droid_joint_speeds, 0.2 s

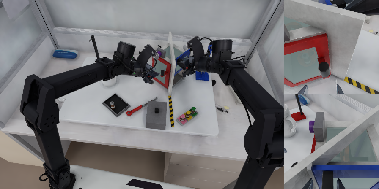R joints 14 107 94 -18 -36 -22, 493 -82 192, 52 74 -44, 82 -58 0, 28. L joints -25 103 84 -14 23 16, 451 24 159, 52 -68 -52, -79 -61 1, 31. Camera -110 -37 710, 61 13 -78, 18 -98 -2

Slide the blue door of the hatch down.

[0.01, 0.00, 0.00, 0.00, 0.01, 0.00, 0.69, 0.00, 0.00, 0.00, 0.00, 0.00, 0.00, 0.64]
